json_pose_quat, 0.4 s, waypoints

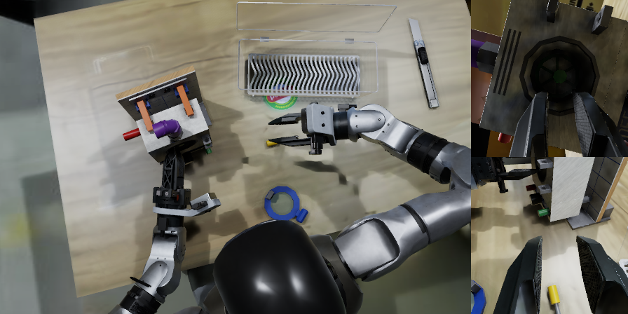R 231 -129 115, 43 85 -32, 90 -44 3, 25. L 280 46 100, 85 -51 11, -4 -26 -97, 18. Camera 100 19 931, 15 -8 -99, -46 -89 0
{"right": {"position": [0.231, -0.129, 0.115], "rotation": [0.297, -0.684, -0.438, -0.502], "gripper": 0.025}, "left": {"position": [0.280, 0.046, 0.100], "rotation": [0.285, -0.397, 0.538, -0.687], "gripper": 0.018}}

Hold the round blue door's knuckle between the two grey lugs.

{"right": {"position": [0.224, -0.146, 0.105], "rotation": [0.247, -0.699, -0.464, -0.485], "gripper": 0.026}, "left": {"position": [0.254, 0.052, 0.099], "rotation": [0.254, -0.384, 0.562, -0.687], "gripper": 0.033}}
